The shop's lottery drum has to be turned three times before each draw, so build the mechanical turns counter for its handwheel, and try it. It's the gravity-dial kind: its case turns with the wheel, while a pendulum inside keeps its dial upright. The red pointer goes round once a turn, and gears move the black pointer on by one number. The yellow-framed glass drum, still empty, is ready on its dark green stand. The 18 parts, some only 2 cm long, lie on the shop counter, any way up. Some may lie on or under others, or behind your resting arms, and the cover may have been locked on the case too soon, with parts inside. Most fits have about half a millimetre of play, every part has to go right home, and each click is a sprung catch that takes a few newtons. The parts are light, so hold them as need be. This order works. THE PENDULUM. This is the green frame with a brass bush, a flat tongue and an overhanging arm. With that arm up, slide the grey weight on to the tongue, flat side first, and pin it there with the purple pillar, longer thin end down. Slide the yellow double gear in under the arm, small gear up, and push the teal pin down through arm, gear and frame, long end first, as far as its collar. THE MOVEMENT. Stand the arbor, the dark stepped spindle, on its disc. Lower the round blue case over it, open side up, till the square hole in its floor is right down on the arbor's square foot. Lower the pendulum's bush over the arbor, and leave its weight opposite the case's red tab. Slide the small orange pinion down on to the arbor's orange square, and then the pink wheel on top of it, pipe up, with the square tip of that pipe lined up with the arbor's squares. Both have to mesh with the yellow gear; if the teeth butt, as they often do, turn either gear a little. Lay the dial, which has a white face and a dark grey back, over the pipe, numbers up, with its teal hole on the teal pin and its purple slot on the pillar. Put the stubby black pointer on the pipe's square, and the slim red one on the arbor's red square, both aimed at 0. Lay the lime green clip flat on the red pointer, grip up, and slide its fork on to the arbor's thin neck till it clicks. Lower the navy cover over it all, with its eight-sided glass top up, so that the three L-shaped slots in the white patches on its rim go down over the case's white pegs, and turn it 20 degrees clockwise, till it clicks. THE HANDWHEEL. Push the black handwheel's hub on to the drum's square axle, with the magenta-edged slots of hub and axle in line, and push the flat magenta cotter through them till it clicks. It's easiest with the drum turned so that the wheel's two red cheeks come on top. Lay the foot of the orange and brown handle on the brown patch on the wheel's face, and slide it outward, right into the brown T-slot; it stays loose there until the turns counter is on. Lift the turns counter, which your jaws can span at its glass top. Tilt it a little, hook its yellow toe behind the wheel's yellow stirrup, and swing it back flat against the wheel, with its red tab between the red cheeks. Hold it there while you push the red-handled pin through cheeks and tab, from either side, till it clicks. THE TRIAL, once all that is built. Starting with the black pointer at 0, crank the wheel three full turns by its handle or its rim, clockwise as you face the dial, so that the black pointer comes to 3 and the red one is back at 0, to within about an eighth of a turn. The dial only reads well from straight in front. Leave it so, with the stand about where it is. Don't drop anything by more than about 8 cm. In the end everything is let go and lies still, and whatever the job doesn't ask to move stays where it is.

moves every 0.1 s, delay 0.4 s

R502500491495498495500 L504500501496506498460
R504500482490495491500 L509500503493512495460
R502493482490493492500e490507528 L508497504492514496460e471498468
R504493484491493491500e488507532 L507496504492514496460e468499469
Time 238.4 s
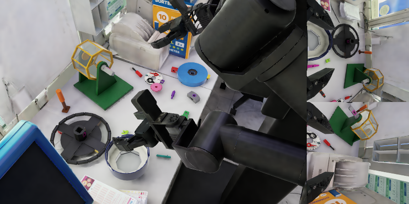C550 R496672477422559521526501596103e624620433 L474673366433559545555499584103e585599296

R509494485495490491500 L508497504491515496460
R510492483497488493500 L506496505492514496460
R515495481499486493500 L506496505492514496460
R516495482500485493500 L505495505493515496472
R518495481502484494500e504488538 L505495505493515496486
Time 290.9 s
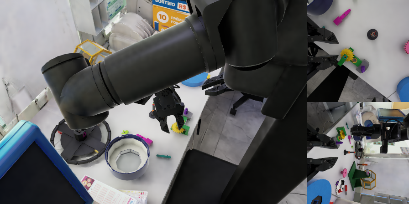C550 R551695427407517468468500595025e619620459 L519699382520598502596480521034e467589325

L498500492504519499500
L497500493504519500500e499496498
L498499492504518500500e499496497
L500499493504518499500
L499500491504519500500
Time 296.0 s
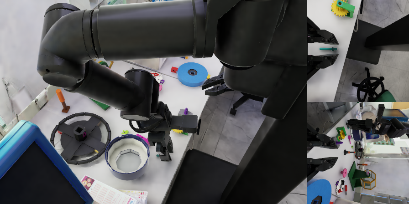C550 R551695427407517468468500595025e619620459 L515710360525597495481500402028e461574337

L499501501500500500494
L499501501500500501494
L500500500500500500494
hold
hold
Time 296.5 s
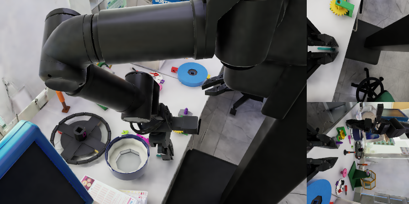C550 R551695427407517468468500595025e619620459 L516711360526596495481500402013e461575336

hold
hold
hold
hold
hold
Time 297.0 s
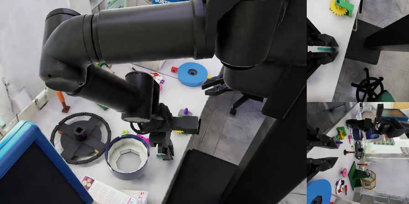C550 R551695427407517468468500595025e619620459 L516711360526596494481500402013e461574336

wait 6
L498479505
L496458510500499501490
L490456528501497501490
L486464542501496500490
L485475544502496500490e499487502
L487483538501497501490e500495503
L489486534500496501490
L495491524
L494494524501499500490
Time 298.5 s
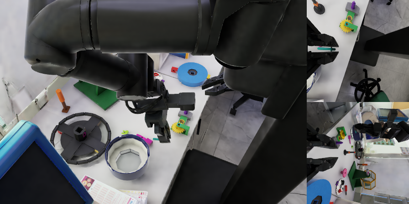C550 R551695427407517468468500595025e619620459 L512695371526596495486499401013e460564335

L492494529500497499490
L490494535501497500490
L495496523
L496499523500498500490
L494501529500497499490
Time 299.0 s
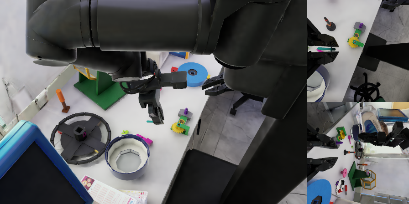C550 R551695427407517468468500595025e619620459 L506690385526597497492499400013e460562338

L492502536501497499490
L496502523
L497505523500499500490
L495508528499497500490
L493509534500497500490e506522515
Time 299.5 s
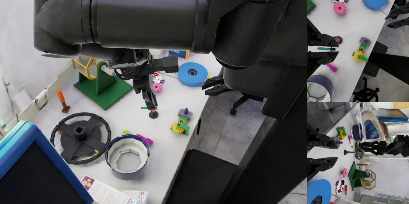C550 R551695427407517468468500595025e619620459 L500689400525597499498500400013e460564345

L498507522e504520506
L500510521500498498490
L497514526500497498490
L494516531501497500490
L499511521
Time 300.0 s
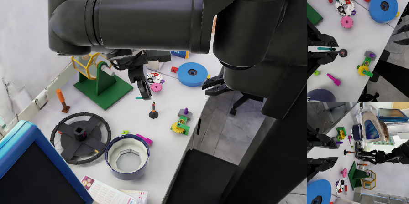C550 R551695427407517468468500595025e619620459 L495691414524597500503500400013e462571353

L502512516500499499490e509523506
L501515514e510526504
L504516512500498498490
L504512510
L504510506
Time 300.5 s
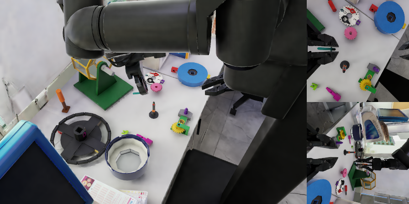C550 R551695427407517468468500595025e619620459 L491697426524597502507500400013e466579359

L504510502e507516498
L504509500e506516496
L506509499
L505508499
L504507501
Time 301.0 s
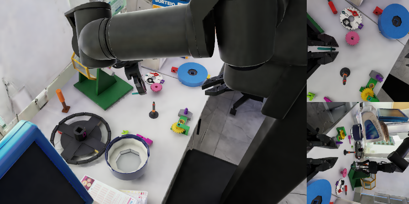C550 R551695427407517468468500595025e619620459 L490703431524597502509500400013e470587362

L504506501
L504504500e504510497
L504502500e503508496
L505501500
L503500500
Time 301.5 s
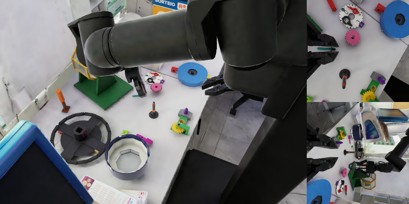C550 R551695427407517468468500595025e619620459 L490707430525597503509500400013e472591361

L503500500
L503500500
L502500500
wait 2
L502502500500499499490
L502505500
L501508500
L501506501
L501505500e505510498
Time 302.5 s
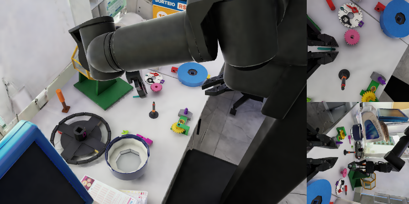C550 R551695427407517468468500595025e619620459 L491708430526597502509500400013e473594360

L500505500e505511496
L502504500
L500502499
hold
hold
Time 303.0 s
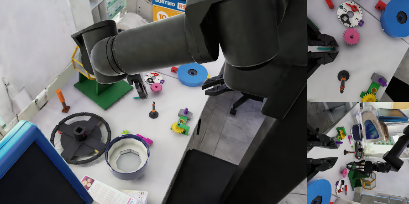C550 R551695427407517468468500595025e619620459 L491711431526597502509500400013e474596360

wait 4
L500500500
hold
hold
hold
L500500500500500500514
L500500500500500500514
L500500500500500500511
hold
hold
hold
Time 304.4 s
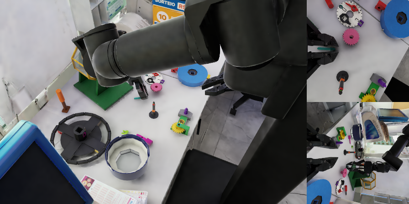C550 R551695427407517468468500595025e619620459 L492711431526596503510500400014e475598360

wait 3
L497490500
L494481500
L494477501500500503500
L496478502500500507500
L503483502500501511500e495495494
L507489501499502514500e500500498
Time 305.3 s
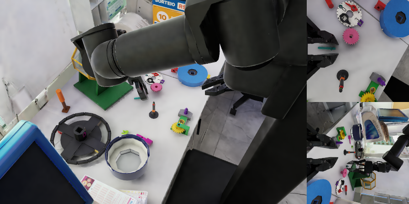C550 R551695427407517468468500595025e619620459 L491709430526596502510500400025e474597359

L515493502499501513500
L516495502499502514500
L512501501500502509500
L509505501500502504500
L503507500500501504500e507512500
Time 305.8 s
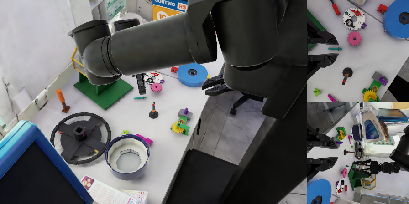C550 R551695427407517468468500595025e619620459 L490701431507600500510500401025e471593357

L504508501500501503500e509514500
L506509499499499501500
L503506500499499502500
L503503501
L503502500e502505498
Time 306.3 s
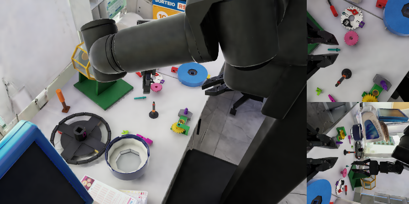C550 R551695427407517468468500595025e619620459 L492702431493600500507501400025e474595361

Le501504497
L502501499
hold
hold
hold
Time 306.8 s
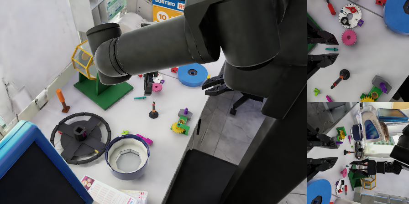C550 R551695427407517468468500595025e619620459 L493704431490600499508500400025e476598361

hold
L500503500
L500506500
L499507500
L501505500
L501506500e505510495
L500507500e506512494
L502509498
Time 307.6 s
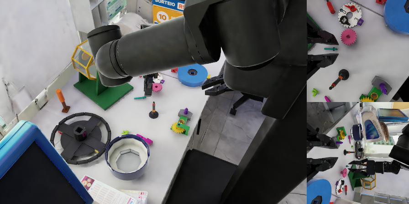C550 R551695427407517468468500595025e619620459 L493706431491600499509500400025e477599361

L500506499
L500506500
L500507501
L501507500
L501505500e505509495
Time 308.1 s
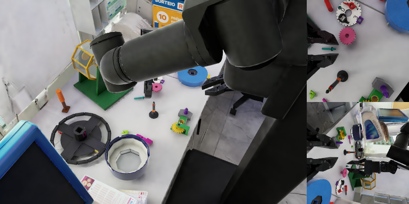C550 R551695427407517468468500595025e619620459 L493709431491600499508500400025e479603360

L501503500500501500475e504508494
L502503498500500499475
L500501499500500500484
L499500500500500500494
L500500500500500500494
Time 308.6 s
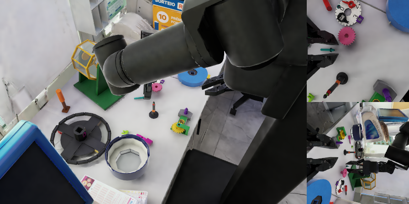C550 R551695427407517468468500595025e619620459 L493711432490600499508500400021e480605359

L500500500500500500494
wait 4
L487484498501499500494
L474468496502498500494
L477465495506494500494
L490470493509491500494
L504477488511490498494
L509479487513488498494e501510457
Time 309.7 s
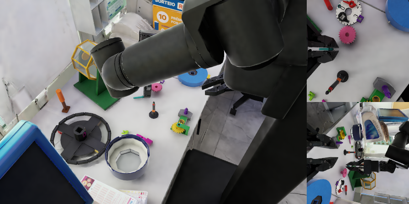C550 R551695427407517468468500595025e619620459 L491708430492600500508501400007e479605356

L513482485513487497494e506513456
L519485484513488496494
L517485484513488496494
L517486484513488495494
L516487484512487495494
